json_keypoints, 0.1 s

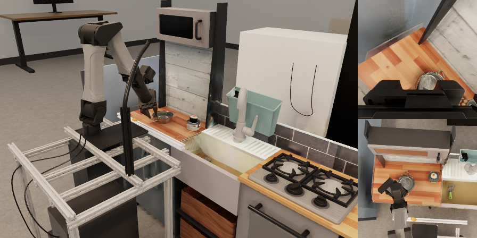R 342 78 127, 56 25 -79, 69 -67 27, 29. Camera -437 -950 679, 62 67 -40, 74 -68 0
{"arm": {"points": [275.4, 48.1, 222.3, 325.4, 94.4, 120.5, 359.4, 61.1, 134.1]}}

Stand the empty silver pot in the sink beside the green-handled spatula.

{"arm": {"points": [275.6, 48.0, 222.4, 326.2, 93.7, 120.9, 358.9, 61.5, 133.9]}}
